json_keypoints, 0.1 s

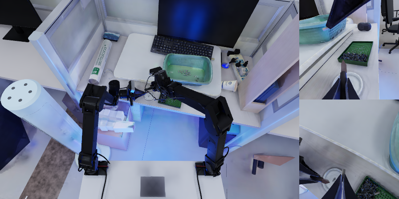R 451 -17 71, 67 27 -69, 36 -93 -2, 4. L 433 54 -5, 13 -99 -9, -99 -12 -8, 11. Camera -134 29 873, 51 -2 -86, 0 -100 2
{"right": {"points": [370.1, -50.0, 153.1, 446.5, -6.2, 70.8, 455.0, -28.2, 70.3]}, "left": {"points": [417.7, 172.9, 5.7, 417.8, 52.5, -6.2, 448.1, 56.1, -3.8]}}

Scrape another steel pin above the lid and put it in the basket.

{"right": {"points": [392.5, -80.7, 189.8, 471.7, -42.2, 107.7, 477.9, -61.2, 107.2]}, "left": {"points": [417.7, 174.2, 3.8, 424.9, 54.6, -8.6, 444.7, 57.4, -7.2]}}
